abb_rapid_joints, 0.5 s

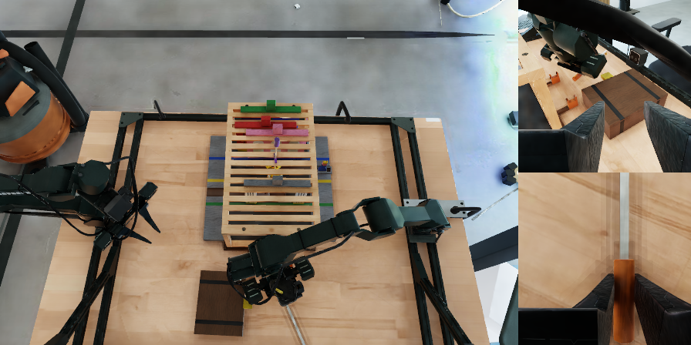R joints 18 140 113 -68 -25 -99, -195 -47 24, -37 -17 -91, -41 91 -1, 14. L joints 1 14 24 -35 31 14, -91 270 218, -52 -77 -36, -83 56 0, 27. Camera -297 12 1047, 41 1 -91, 2 -100 0
T_ROB_R: MoveAbsJ [17.7,140.5,113.2,-67.8,-24.5,-98.7], vmax, fine, tool0;
T_ROB_R: g_MoveTo 13.8;
T_ROB_L: MoveAbsJ [1.1,14.3,24.0,-34.9,31.2,13.7], vmax, fine, tool0;
T_ROB_L: g_MoveTo 27.5;

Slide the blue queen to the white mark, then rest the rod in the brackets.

T_ROB_R: MoveAbsJ [17.5,124.1,96.1,-67.1,-22.4,-101.3], vmax, fine, tool0;
T_ROB_R: g_MoveTo 0.0;
T_ROB_L: g_MoveTo 28.2;
